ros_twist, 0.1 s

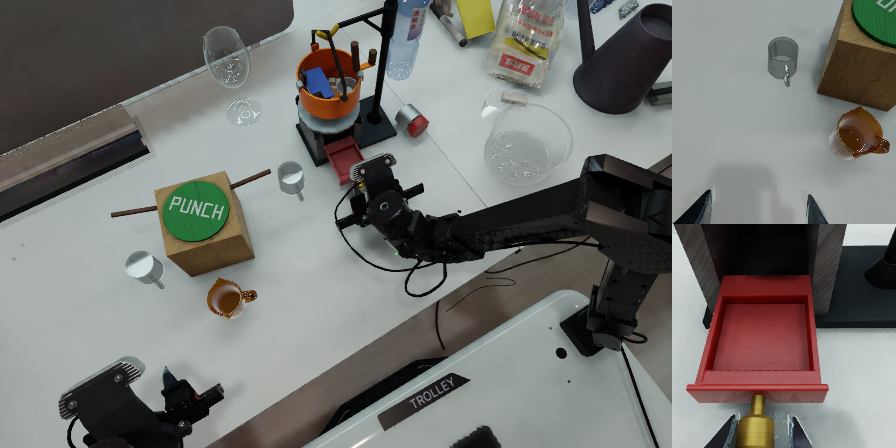R 415 -98 38, 87 -6 -49, -6 -100 0, 17. L 236 320 208, 77 3 -64, 3 -100 0, 43. Camera 117 126 771, 32 -18 -93, -48 -87 1

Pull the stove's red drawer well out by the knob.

right_twist: {linear: {x: 0.007, y: 0.011, z: 0.022}, angular: {x: 0.02, y: -0.03, z: 0.00}}
right_gripper: {position: 0.030}
left_twist: {linear: {x: 0.000, y: 0.000, z: 0.000}, angular: {x: 0.00, y: 0.00, z: 0.00}}
left_gripper: {position: 0.044}
